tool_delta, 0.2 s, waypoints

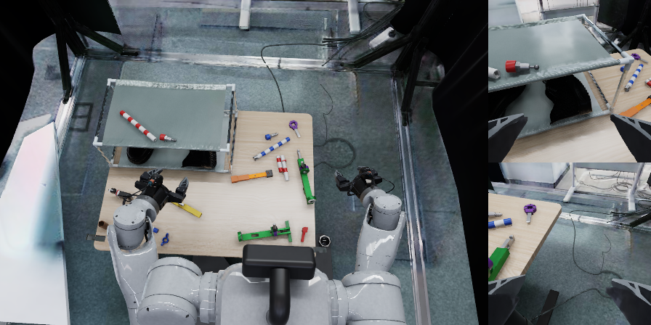R 374 1200 464, -20 59 78, 97 3 22, 79. L -226 1057 395, 28 57 77, 94 1 -34, 79. Camera 1304, 0 92 38, 100 0 0

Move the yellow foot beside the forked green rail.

L478493512482495520500
